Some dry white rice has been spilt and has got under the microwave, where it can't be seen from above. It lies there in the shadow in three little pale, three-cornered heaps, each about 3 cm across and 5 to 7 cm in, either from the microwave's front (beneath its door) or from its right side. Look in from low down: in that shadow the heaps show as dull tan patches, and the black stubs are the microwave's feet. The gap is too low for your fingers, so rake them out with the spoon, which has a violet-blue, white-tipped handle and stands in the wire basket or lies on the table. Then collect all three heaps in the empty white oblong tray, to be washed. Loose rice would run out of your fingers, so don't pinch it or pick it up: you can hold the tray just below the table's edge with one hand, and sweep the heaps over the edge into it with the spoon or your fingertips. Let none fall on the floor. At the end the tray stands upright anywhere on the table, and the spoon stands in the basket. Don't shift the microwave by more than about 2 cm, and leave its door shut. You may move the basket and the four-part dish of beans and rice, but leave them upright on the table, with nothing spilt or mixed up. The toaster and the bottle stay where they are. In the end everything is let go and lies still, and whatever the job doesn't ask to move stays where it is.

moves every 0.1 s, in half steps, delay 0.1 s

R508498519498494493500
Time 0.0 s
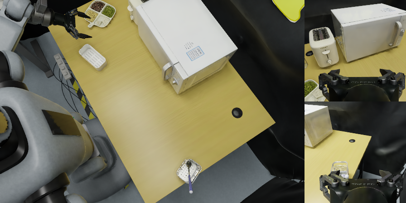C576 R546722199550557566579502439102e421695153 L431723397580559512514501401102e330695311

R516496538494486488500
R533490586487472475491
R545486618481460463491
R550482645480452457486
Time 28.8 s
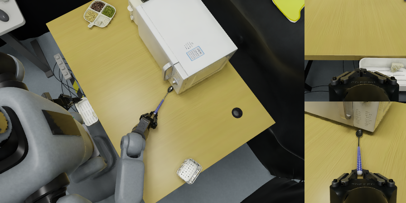C576 R507779308535572560586501449014e477709174 L404786326557574535553499415002e309654297

R533500553
R531500554
R534500554e539502555
R535500552e544496554
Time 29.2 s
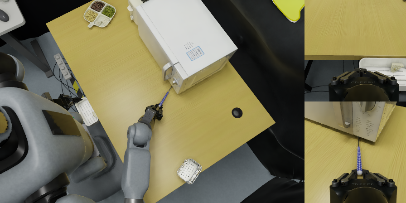C576 R513779318535572560586501449014e483711184 L404786326557574535553499415002e309654297

R538500552
R534500554
R527500554
R525500552499498502490e540488553
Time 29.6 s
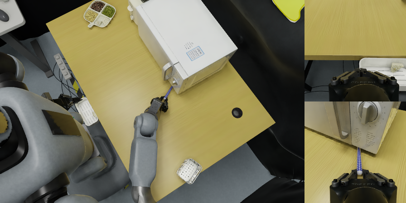C576 R520779329535572560586501449014e489711194 L404786326557574535553499415002e309654297

R499500550499488502490e547480544
R483500545500482497490
R466502547498486499490
R464500550500490500490e517492546
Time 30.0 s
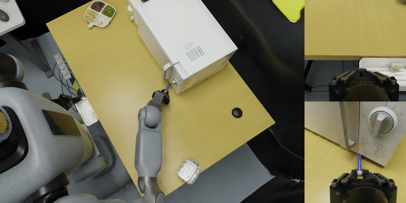C576 R520779338530573562589501455014e496708203 L404786326557574535553499415002e309654297

R463500555e515492552
R471500554
R464500553500496500490
R462500549500494500490
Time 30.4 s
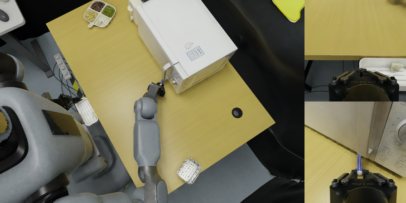C576 R513779349528572563591501459014e498707212 L404786326557574535553499415002e309654297

R462500536500482500490e532476534
R459500527500472500490e552460525
R476500512498466496490
R480500503500464497490
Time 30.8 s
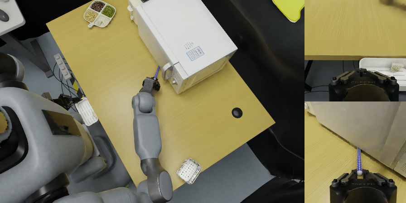C576 R505779356518572567596502472014e503703218 L404786326557574535553499415002e309654297

R484500498500464497490
R488502496498464499490e551448509
R486500495498462499490e550446513
R492500491500462497490
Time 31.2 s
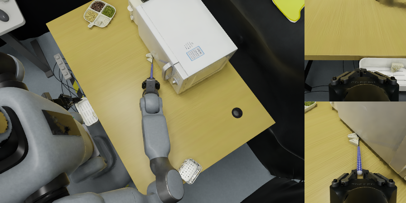C576 R499779356499572569600502499014e511695219 L404786326558574535553499415002e309654297

R491502488500462497490
R488502486498462499490
R488500483500462497490
R486500482501464498490
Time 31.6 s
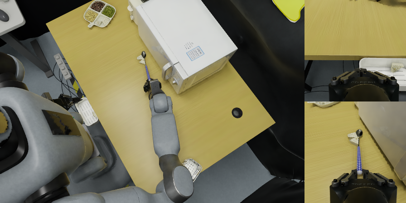C576 R496779353481572566596501526014e518686222 L404786326558574535553499415002e309654297

R481502478500464500490
R483502477498464499490
R480502474500466497490
R477502475501468498490e501492511
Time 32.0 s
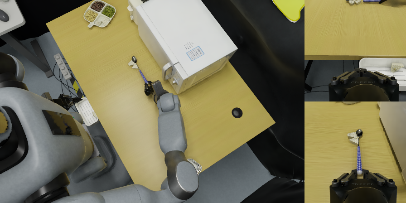C576 R492779349466572560588501548014e521681225 L404786326558574535553499415002e309654297

R478502476500472500490e498500509
R482500484500478500490
R489498494500488500490
hold
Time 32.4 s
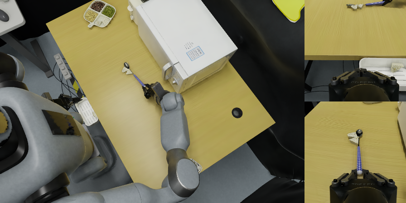C576 R488779344455572552576501565014e522680227 L404786326558574535553499415002e309654297

hold
hold
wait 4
R483500492496496502490
R469500484495490504490
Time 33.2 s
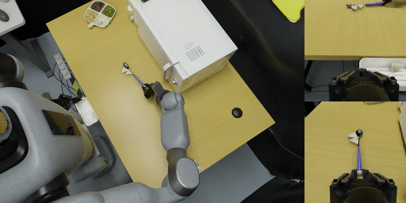C576 R487779344454572551575501566014e522679228 L404786326558574535553499415002e309654297

R453500476492486507490
R443498469491484508490
R442498463490486507490
R445498457488490509490e494518485
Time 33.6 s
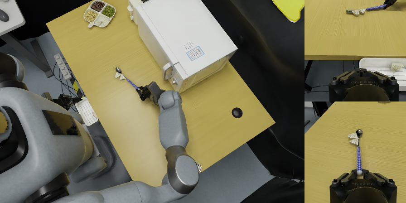C576 R478779339446573542568508573014e522679229 L404786326558574535553499415002e309654297

R445498453490494510490e492524471
R447498451491500511490
R449498448490500510490
R449498448490500510490
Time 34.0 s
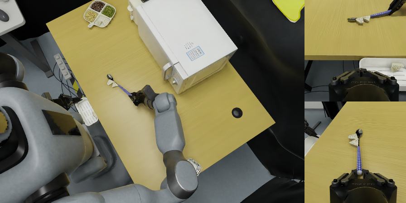C576 R468779329440572535565518574014e521682225 L404786326558574535553499415002e309654297

R449500445490500510490
R447500444488502509490
R449500445491504508490e488524453
R447498447491506508490e486526446
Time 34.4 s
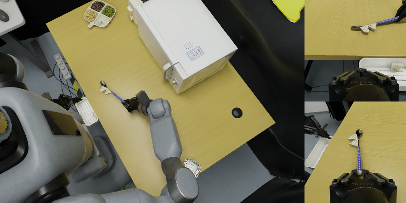C576 R459778319437571530564526572014e521683218 L404786326558574535553499415002e309654297

R447498447493510510490
R448498450495512506490
R453498453496512505490
R456496459496510505490
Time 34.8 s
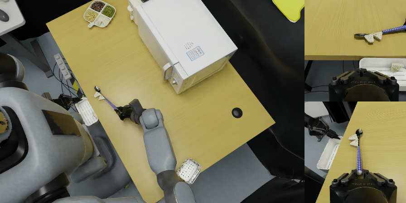C576 R450778310436570532568532566014e519687208 L404786326558574535553499415002e309654297

R463498466498508503490
R466498472499506502490
R470498474
R470498474499504502490
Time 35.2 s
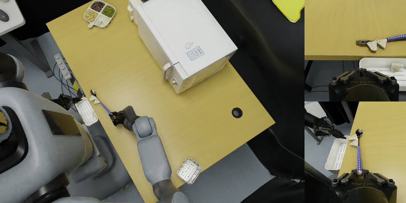C576 R443778304437570534571534562014e517689200 L404786326558574535553499415002e309654297

R470500474499506502490
R468500473
R468498473499504502490e498496483
R470498474e501496486
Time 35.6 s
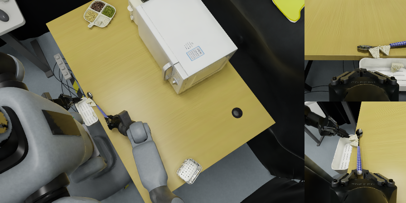C576 R438778299438569536573534560014e515690195 L404786326558574535553499415002e309654297

R470498474499502502490
R471498478
R481480478
R495460484
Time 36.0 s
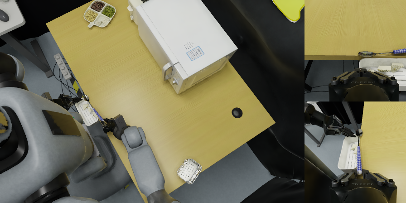C576 R433778295438569537573535558014e515689193 L404786326558574535553499415002e309654297

R506454495
R512456501
R507474500e516478499
R504488501e512484501
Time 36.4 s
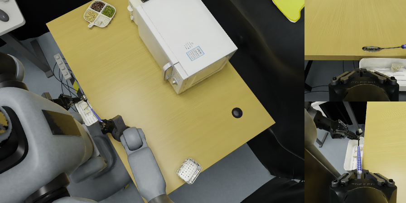C576 R434770293438569537573535558014e516686190 L404786326558574535553499415002e309654297

R501500498
hold
hold
R509490495498504499490 L495496496
R520480490497504498490 L492490494
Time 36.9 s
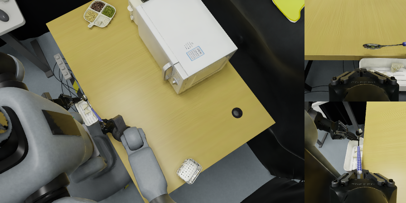C576 R434770293438569537573535558014e517685190 L404785326558574535553499415002e309654297

R550456478493506492490 L489470501
R572436472489508489490e533428467 L486454512
R585422465487510487490e535412461 L488440519
R589422460487508485490 L491434515
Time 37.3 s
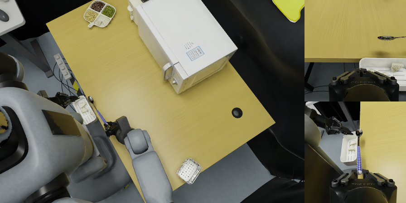C576 R442762289442574535577536553014e520677185 L402780327557574536553500415002e307648298

R591424444483512482490 L496432515
R592422432482512481490e542316482 L501434516
R596422418479510479490 L532458524
R600422416480512477490 L560482534e500528497
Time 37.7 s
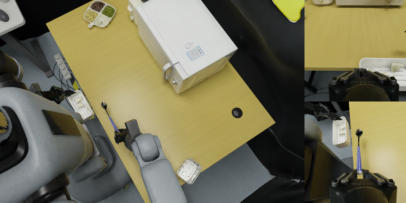C576 R462745276454584528585533540014e528646179 L401767331557574536553500415002e306636302

R597424416480514477490 L581492542e502558494
R597424416479514479490e451306478 L583494543
R599426417479512479490e433316486 L577498541
R602426417478512476490 L572500538
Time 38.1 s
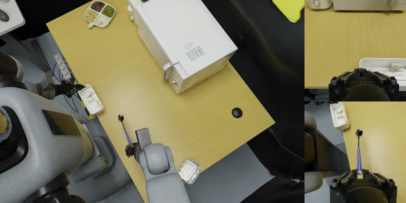C576 R480730259468593518593526527014e522609174 L416765339557574535553499415002e307645303

R601436418480514477490 L546508525
R599444420479514479490e414378504 L526514512
R599456420477516480490e423394521 L508526503
R604462424479514479490 L504528501
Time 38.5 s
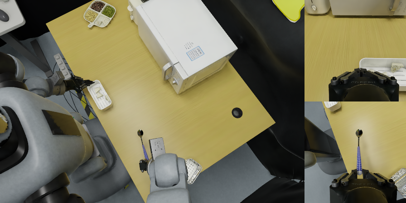C576 R498718243483598506597516516014e507583173 L425767344558573536553499415002e309656305

R599474427479514481490 L502528501e506522492
R599480430479514481490e464448540 L503526500e507520490
R600486428479514481490e474454550 L500518497
R600488428479514481490 L496510495
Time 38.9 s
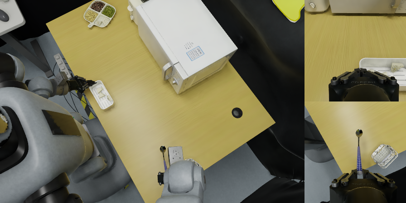C576 R518713228495600492600505505014e498571179 L427770345558573536553499415002e310660305

R596490430481514483490 L492508494
R592490432481514483490e496476555 L492508494
R567494448487510487490e497476563 L494508495
R547494465489506491490 L495506496
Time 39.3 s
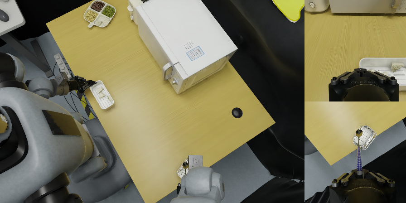C576 R534711217505598481600495496014e497567187 L427771345558573536553499415002e310661304

R520498480495504496490 L495504496
R508500493e499496514 L497502498
Re499496512
hold
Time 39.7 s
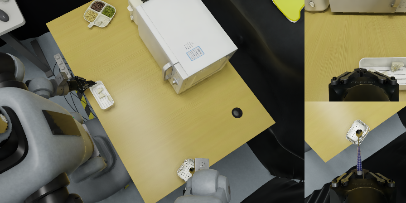C576 R540711212508597477599491494014e496565193 L427771345558573536553499415002e310661304

hold
hold
R502516501500498500490 L498502499498502499528
R504530501500496500490 L498502499498502499528
R503552502499494502490e534514551 L501498506501500498522
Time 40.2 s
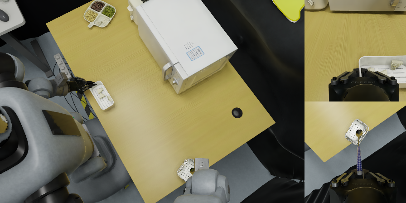C576 R540712212508597477599490495014e498565195 L425772343558574534552499415015e310660304

R505564504502494501490e542520563 L508490509502500497506
R502570497 L505478504
R500570497503500500490 L502464501
R498566503506500499490 L493448500
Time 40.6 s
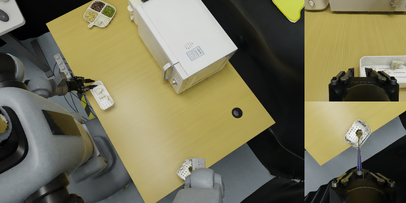C576 R541724213509597478599490498014e506570202 L425770344558574535552499415029e309658304

R495562504507500500490e540538508 L489436501
R496550502507500500490e530532503 L478428519
R496542495507500500490 L472424534
R498538496510500500490 L466424544e493414480
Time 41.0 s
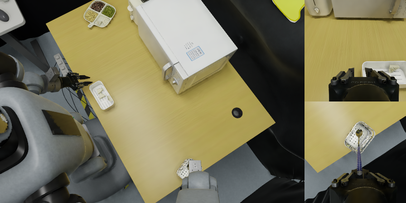C576 R541736213510598483599489498014e513577202 L421758346558574535553498415029e307646304

R498536496508502499490 L466426544e499420462
R498532496508502499490 L472444536
R498530499507500500490e515530461 L480460525
R500518497e509520469 L493480512e503490470
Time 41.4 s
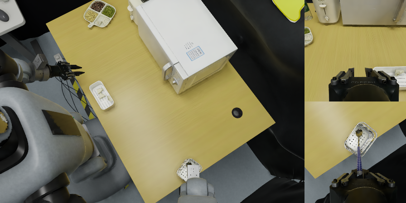C576 R541742213511599489599489497014e516582198 L414746354558574535552499415029e306632299

R499508502 L498492506e502506474
L503496502
hold
hold
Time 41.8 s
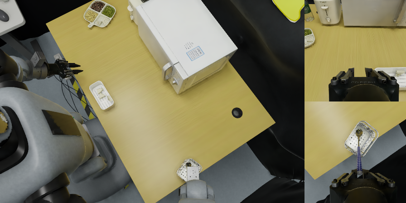C576 R541744213511599490599489496014e517584194 L414745355558574535552499415029e307631296

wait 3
R500500500500500500519
R500500500500500500519
R500500500500500500516
R500500500500500500505
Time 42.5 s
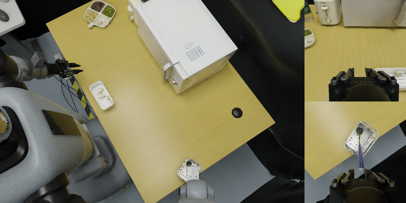C576 R541744213511599490599489496029e517584194 L414744355558573535552499415029e307631296

hold
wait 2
R498482499
R496464499
R492432497
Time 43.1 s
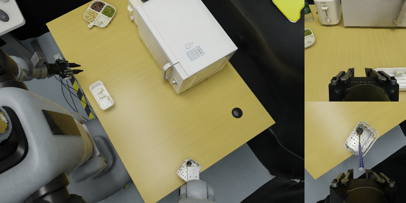C576 R541742213510599490599489496032e515582193 L414744355558573535552499415029e307631296

R488410496e430434469
R492420497e436444471
R494444501
R494472498
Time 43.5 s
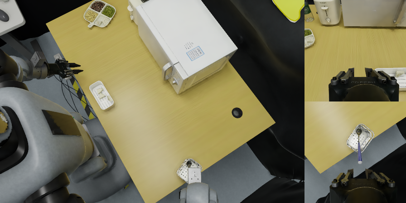C576 R539728212510599491599489497032e505573189 L414744355558573535552499415029e307631296

R498490499
R497498498
R497500498
hold
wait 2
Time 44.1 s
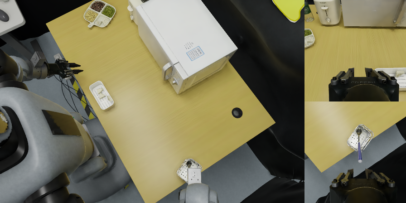C576 R538725212511599491599489497032e503571189 L414744355558573535552499415029e307631296

hold
hold
hold
hold
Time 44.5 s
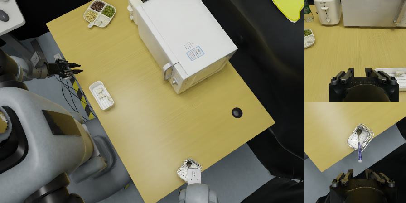C576 R538725212511599490599489497032e503571189 L414744355558573535552499415029e307631296

hold
hold
hold
hold
